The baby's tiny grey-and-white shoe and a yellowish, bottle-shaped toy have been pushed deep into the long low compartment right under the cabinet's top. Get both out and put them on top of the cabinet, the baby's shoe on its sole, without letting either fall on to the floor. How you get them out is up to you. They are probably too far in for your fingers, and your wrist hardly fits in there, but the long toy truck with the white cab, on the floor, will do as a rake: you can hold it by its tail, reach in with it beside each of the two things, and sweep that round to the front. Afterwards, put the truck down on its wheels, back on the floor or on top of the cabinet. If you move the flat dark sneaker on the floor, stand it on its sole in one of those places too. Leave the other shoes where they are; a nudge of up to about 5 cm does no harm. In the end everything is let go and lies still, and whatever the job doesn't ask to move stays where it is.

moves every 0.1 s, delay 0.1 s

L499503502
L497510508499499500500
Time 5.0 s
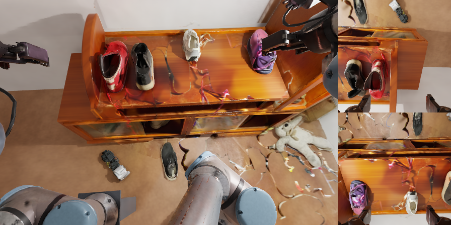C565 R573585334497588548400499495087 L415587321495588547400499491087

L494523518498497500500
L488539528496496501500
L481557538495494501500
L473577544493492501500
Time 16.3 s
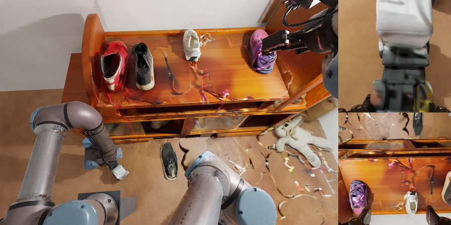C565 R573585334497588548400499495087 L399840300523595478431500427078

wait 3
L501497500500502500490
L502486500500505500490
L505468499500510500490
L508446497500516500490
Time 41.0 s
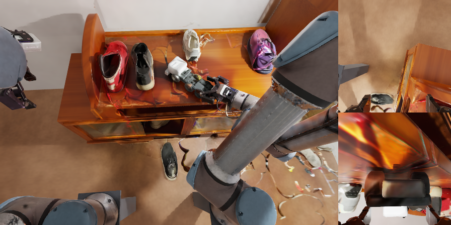C565 R540674369425527560437500422087 L407608311497600499472500596087

R499504501
R499504501
R500504501
R500503501
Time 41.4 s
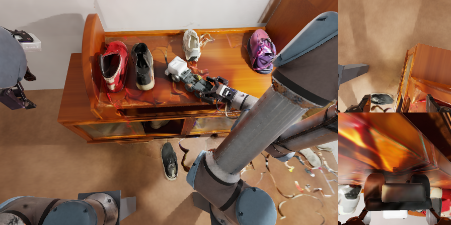C565 R540675369425527560437500422087 L407608311497600499472500596087

R500502501
hold
hold
hold
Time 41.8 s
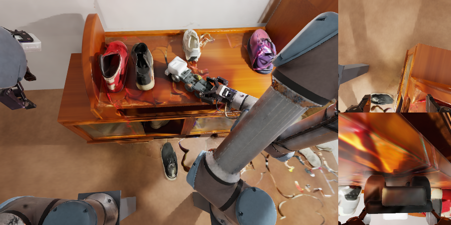C565 R540675369425527560437500422087 L407608311497600499472500596087

hold
R500500500500500500460
R500500500500500500460
R500500500500500500460
hold
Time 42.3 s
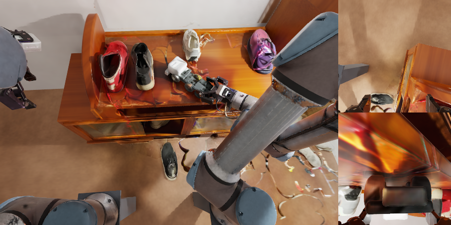C565 R540675369425527560437500422079 L407608311497600499472500596087

R500500500500500500460
R500500500500500500460
R500500500500500500460
hold
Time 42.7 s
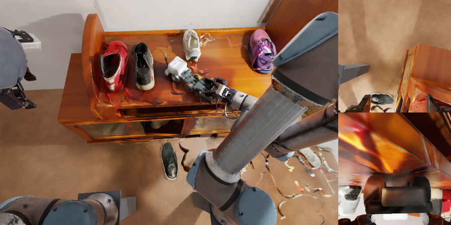C565 R540675369425527560437500422072 L407608311497600499472500596087

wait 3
R500496500
R500491499501500501490
R500485498502500502490
R500480497503500503490
R500478496504500504490
R500476495504500505490
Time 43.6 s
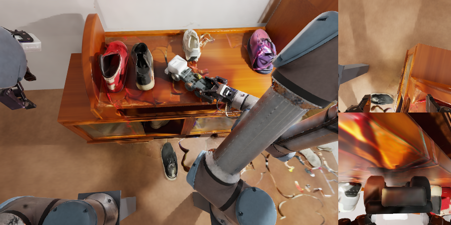C565 R540673369424525560438500422072 L407608311497600499472500596087

R501476493505501506490
R501476493505501506490
R501482494504501505490
R501487496503500503490
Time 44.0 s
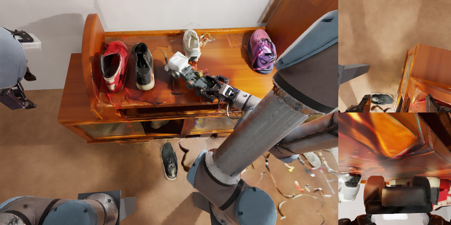C565 R540667367423519561437500422072 L407608311497600499472500596087

R500492498
R500496499
R500498500
hold
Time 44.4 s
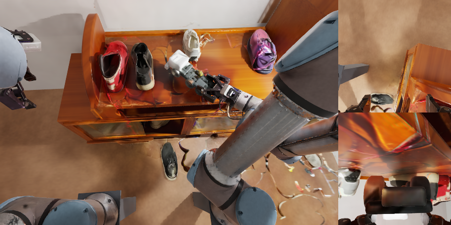C565 R540665367423517562437500422072 L407608311497600499472500596087

hold
hold
hold
hold
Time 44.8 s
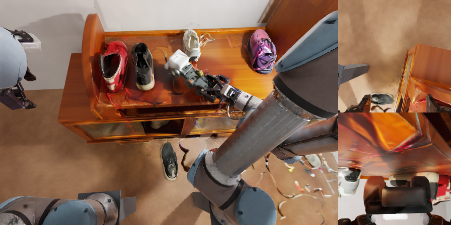C565 R540665367423516562438500422072 L407608311497600499472500596087

hold
R501500498500499500490
R502501495500497500490
R503501493500496500490
R503502491499494500490
R504502489500493500490
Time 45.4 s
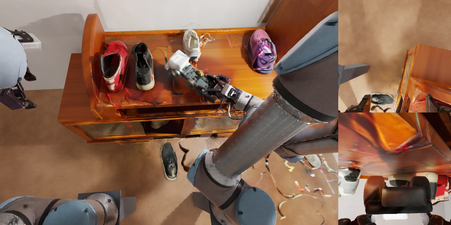C565 R541665366422516561438500421072 L407608311497600499472500596087

R504502487500492500490
R505502483500489500490
R506503480500488500490
R505502483500489500490
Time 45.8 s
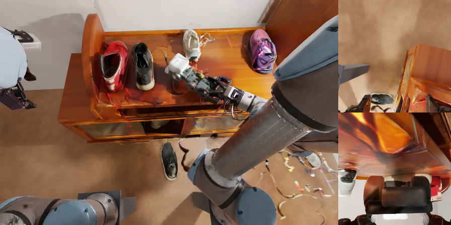C565 R542666364419517556443500418072 L407608311497600499472500596087

R506501481500488500490
R507501480500488501490
R507502479500487500490
R508503477500486501490
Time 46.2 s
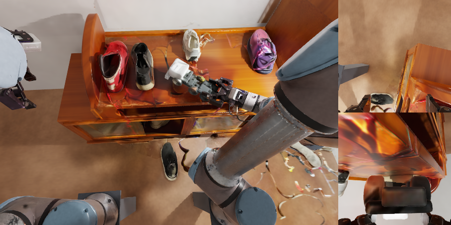C565 R544666360414517548451501413072 L407608311497600499472500596087

R508504477500486500490
R508504476500486500490
R509504476499486500490
R509504476499487500490
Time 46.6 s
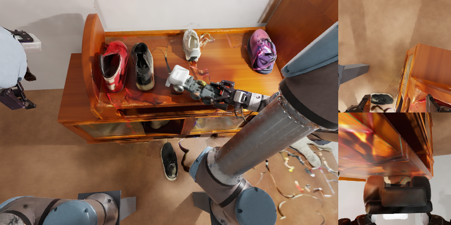C565 R546667354409517537463501407072 L407608311497600499472500596087

R509504476499487500490
R509504476500488500490
R509504475500488500490
R508504476500488500490
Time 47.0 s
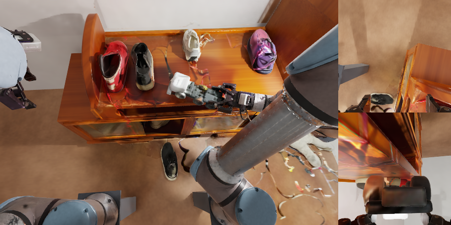C565 R548668348405517527473500404072 L407608311497600499472500596087

R508504475500489500490
R508504475499490500490
R508504476499490500490
R508504476499491500490
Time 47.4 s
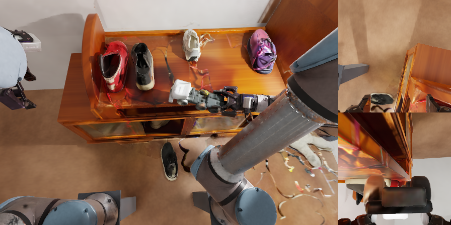C565 R551669343403518518481501402072 L407608311497600499472500596087

R508504476499492500490
R508503476500493500490
R508503475500495499490
R508503475500496499490
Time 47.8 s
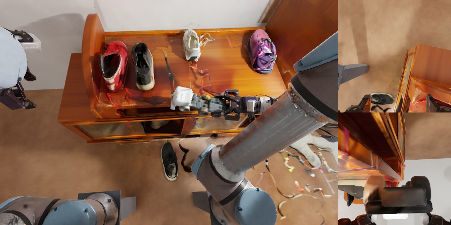C565 R553670337402518512488500401072 L407608311497600499472500596087

R507503475
R507505476
R507507477499500499490
R507508478
